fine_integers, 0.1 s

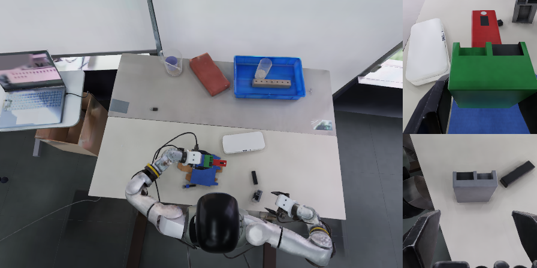R 92 -259 71, 31 62 -72, 91 -42 2, 67. L 247 15 115, -2 -91 -42, -99 8 -13, 52. Camera 43 50 1084, 32 0 -95, 3 -100 1
9177,-25879,7125,-21887,-14033,-8979,6661,24697,1540,11536,13996,-16611,10467,5154

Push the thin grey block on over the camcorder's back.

9451,-25207,6383,-21773,-14142,-8718,6722,24713,1536,11539,14003,-16624,10450,1075
